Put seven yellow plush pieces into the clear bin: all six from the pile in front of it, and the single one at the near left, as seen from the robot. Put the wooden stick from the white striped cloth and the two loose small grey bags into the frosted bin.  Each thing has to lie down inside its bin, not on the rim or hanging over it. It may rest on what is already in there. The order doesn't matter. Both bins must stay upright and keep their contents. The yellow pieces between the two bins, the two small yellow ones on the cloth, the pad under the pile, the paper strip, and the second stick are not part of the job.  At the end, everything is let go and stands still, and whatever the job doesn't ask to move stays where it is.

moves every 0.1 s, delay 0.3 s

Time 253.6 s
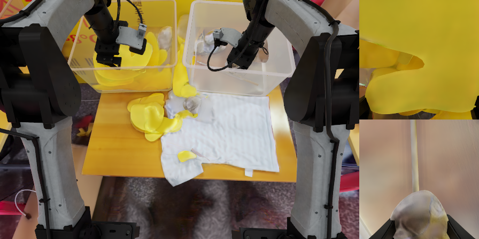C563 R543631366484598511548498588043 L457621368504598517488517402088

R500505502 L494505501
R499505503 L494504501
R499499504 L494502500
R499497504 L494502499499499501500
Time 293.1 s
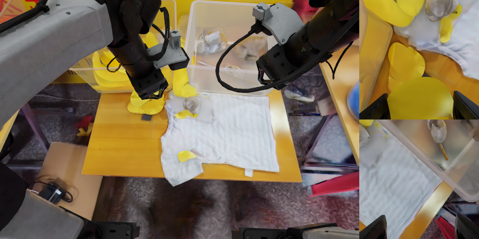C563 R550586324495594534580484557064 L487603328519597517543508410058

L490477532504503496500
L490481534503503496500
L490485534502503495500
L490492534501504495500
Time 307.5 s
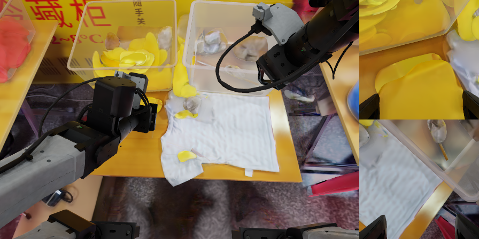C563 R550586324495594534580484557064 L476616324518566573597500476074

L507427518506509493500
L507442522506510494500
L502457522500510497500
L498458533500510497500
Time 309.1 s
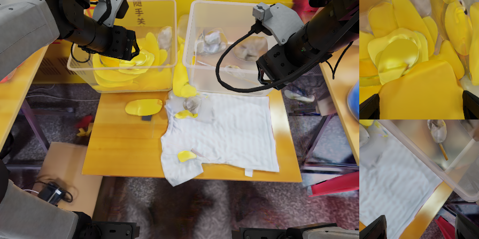C563 R550586324495594534580484557064 L467599356530580553593489464074

L502507530508502499500
L502507527507502499500
L503505524507502499500
L503500522508502498500
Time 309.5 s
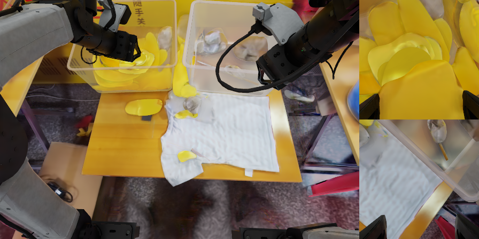C563 R550586324495594534580484557064 L465609364530580552592489463074

L504495520508502498500
L504494517507502498500
L505493515507502499500
L505490515507501499500
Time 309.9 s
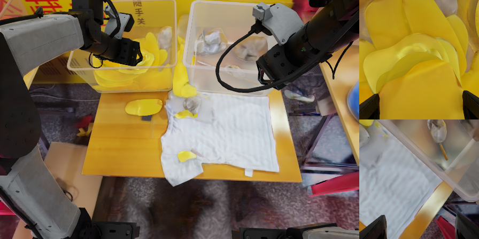C563 R550586324495594534580484557064 L465618368530580552592489463074

L504491513507501499500
L504494512506501499500
L504496511505501499500
L504496509504501499500
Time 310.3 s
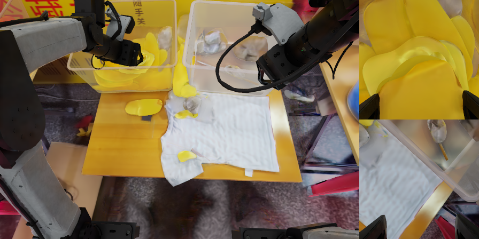C563 R550586324495594534580484557064 L464621371531579553592489463074

L504498508504501499500
L504497508504501499518
L503495507504501499518
L503492506504501499510
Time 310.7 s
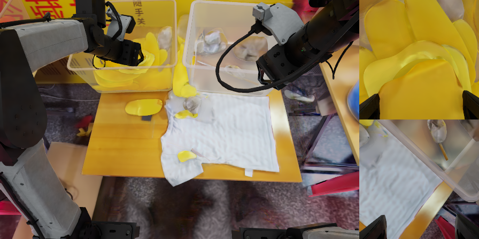C563 R550586324495594534580484557064 L465621372531578554592489462074

L504488506505501499500
L504487507505501499500
L504487507505501499500
L504488506505501499500
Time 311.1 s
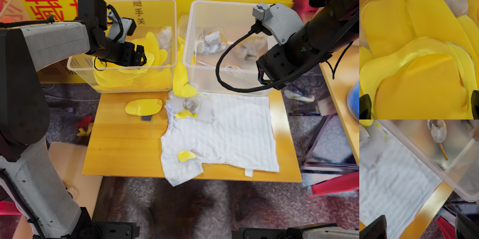C563 R550586324495594534580484557064 L465624372531579553592489462090

L503489504504501499500
L503491502
L502492501
L502492501
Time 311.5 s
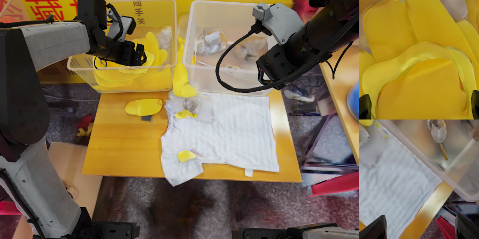C563 R550586324495594534580484557064 L465623373532577555592489462091

L501492501
L501493501
L500493501
L500494501
L500494501
L500495501
L500497500
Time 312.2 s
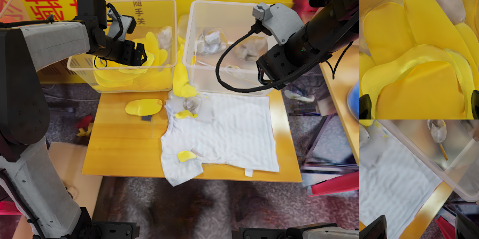C563 R550586324495594534580484557064 L465622374532577555592489461091

hold
hold
hold
hold
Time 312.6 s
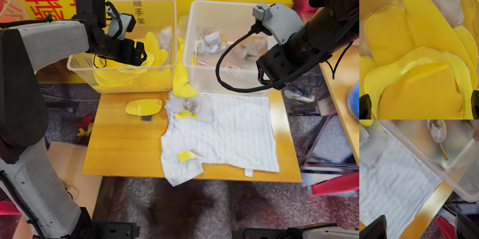C563 R550586324495594534580484557064 L465621374533576556592489461091

L500490498500499501500
L500479496501498501500
L501461488502495500500
L502449483504493500500
L504451477504491500500
L505463471502490501500
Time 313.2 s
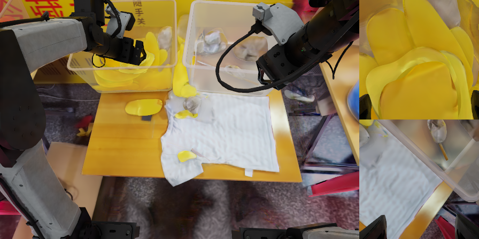C563 R550586324495594534580484557064 L465617372532576557592490461091

L505482465499489501495
L504493464497488501495
L503498462497487501492
L502499462498487500492
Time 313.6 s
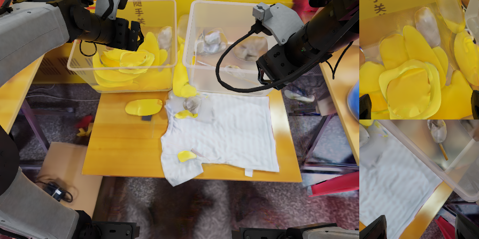C563 R550586324495594534580484557064 L467596366531569566593493464090

L502504460499487500492
L502508460499486501492
L502516462500486501492
L501521464500486501492
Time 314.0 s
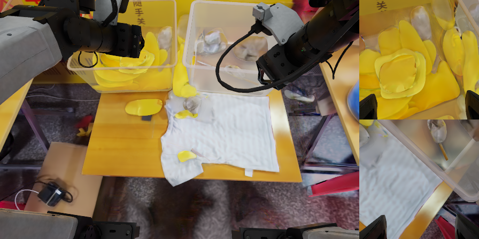C563 R550586324495594534580484557064 L471591353526567569595493471079

L499530466500486501492
L498535468500485501492
L497541472500485501492
L495544476499485501492
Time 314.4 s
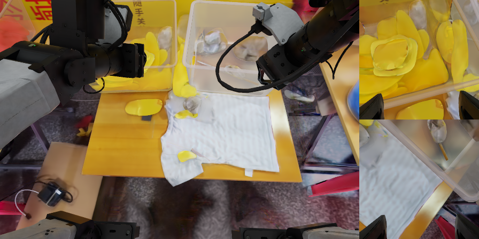C563 R550586324495594534580484557064 L474591340521564574597494477067

L493547480499486502492
L492549482499487502492
L492550485499488502492
L491551486498488503492
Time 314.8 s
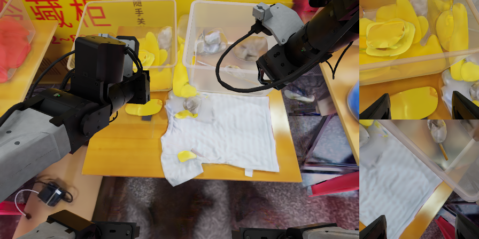C563 R550586324495594534580484557064 L476601331516560578599494485055

L491552489497490503492
L490553490495491504492
L490548490494493504492
L491541492495494504492
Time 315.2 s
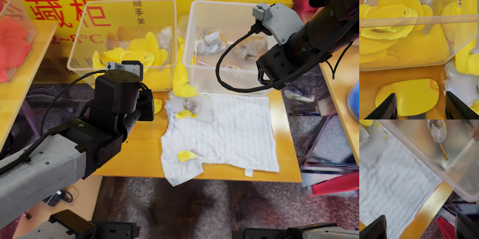C563 R550586324495594534580484557064 L477612328511556582599493491043

L492536493495495504492
L492533492495495504492
L492530492495496504492
L492528492495496504494
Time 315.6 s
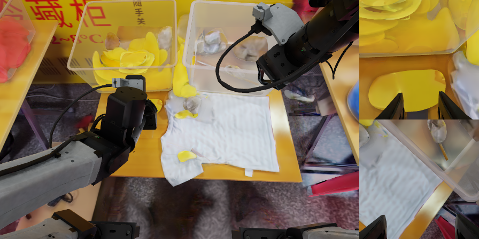C563 R550586324495594534580484557064 L476621327509556582600493494030

L492527492495496504500
L492527492495496504500
L492524492495496504500
L492524492494496504500
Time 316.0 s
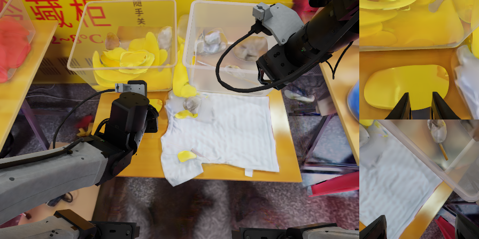C563 R550586324495594534580484557064 L476625327508556582600493495021

L492522493495496503500
L492521493495496503500
L492520493495496503500
L492519492495496503500
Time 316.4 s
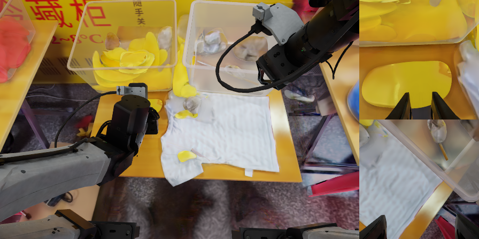C563 R550586324495594534580484557064 L476627327508557582600494495020

L492518492495496503500
L492518493496496503500
L492518493496496503500
L494514494496497503500
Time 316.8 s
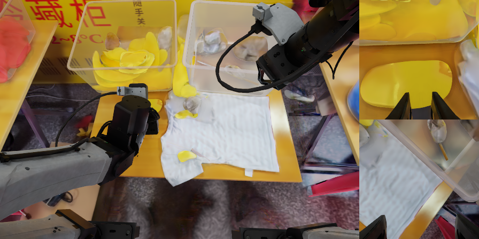C563 R550586324495594534580484557064 L476628327508557582600494495020

L496507497498498502500
L498503498
L498503498
L499502499
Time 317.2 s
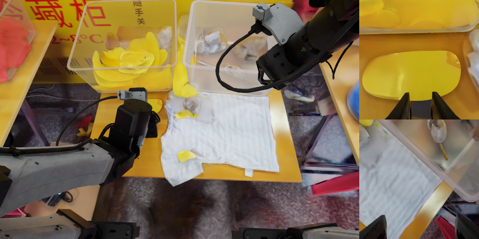C563 R550586324495594534580484557064 L475632325505559580600495498020

L500502499
hold
hold
hold
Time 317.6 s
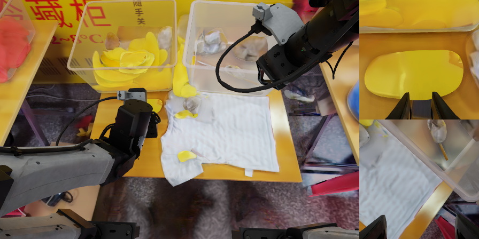C563 R550586324495594534580484557064 L474632325504559580600496499020

hold
L503502501505500500531
L505504501509500501531
L503508499508500502514
L499510498506499504500
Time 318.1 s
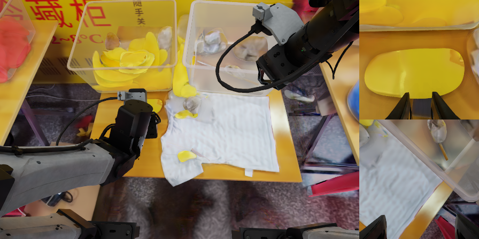C563 R550586324495594534580484557064 L475632325504559581600496498028

L497508498503499504500
L497507498500499504500
L497504499500500503500
L498502500
